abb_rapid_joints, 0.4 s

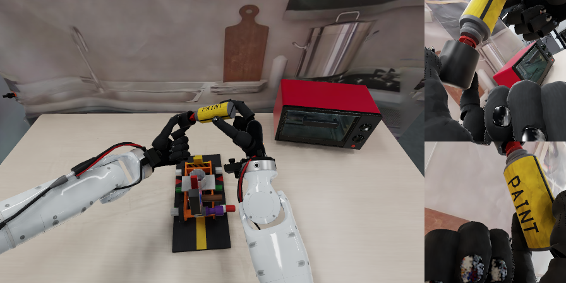R joints -88 -98 81 -91 -29 -18 -12, 523 -27 340, 22 81 55, -96 29 -4, 35, tips -11 -129 195, -3 -180 191, -4 -127 90, 6 -125 86, 10 -127 69. L joints 42 -45 -14 -84 -112 -2 -10, 549 63 293, 38 -49 78, 43 -66 -62, 34, tips -28 135 191, -24 176 184, -11 134 94, -1 132 79, 10 126 67. Camera 93 -15 699, 68 1 -73, 0 -100 -2
T_ROB_R: MoveAbsJ [-88.1,-98.4,81.1,-91.0,-28.8,-18.3,-12.4], vmax, fine, tool0;
T_ROB_R: g_MoveTo 34.7;
T_ROB_R: Set_thumb [-10.8,-129.1,195.3];
T_ROB_R: Set_index [-3.3,-180.2,191.2];
T_ROB_R: Set_middle [-3.7,-127.0,90.3];
T_ROB_R: Set_ring [6.4,-125.2,85.7];
T_ROB_R: Set_little [10.2,-126.8,69.3];
T_ROB_L: MoveAbsJ [42.1,-45.1,-14.1,-83.9,-111.5,-1.6,-9.9], vmax, fine, tool0;
T_ROB_L: g_MoveTo 33.5;
T_ROB_L: Set_thumb [-28.4,135.0,190.9];
T_ROB_L: Set_index [-24.1,175.7,184.0];
T_ROB_L: Set_middle [-11.0,133.8,94.4];
T_ROB_L: Set_ring [-1.4,131.8,79.4];
T_ROB_L: Set_little [9.8,125.8,67.1];

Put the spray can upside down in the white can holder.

T_ROB_R: MoveAbsJ [-88.1,-98.4,81.1,-91.0,-28.8,-18.3,-12.3], vmax, fine, tool0;
T_ROB_R: g_MoveTo 0.0;
T_ROB_R: Set_thumb [-10.9,-129.4,195.2];
T_ROB_R: Set_middle [-3.8,-127.0,90.2];
T_ROB_R: Set_little [10.3,-126.7,69.4];
T_ROB_L: MoveAbsJ [42.4,-44.7,-14.0,-82.2,-111.6,-0.9,-11.5], vmax, fine, tool0;
T_ROB_L: g_MoveTo 0.0;
T_ROB_L: Set_thumb [-29.1,135.3,190.9];
T_ROB_L: Set_index [-24.2,175.8,184.0];
T_ROB_L: Set_middle [-10.9,133.8,94.4];
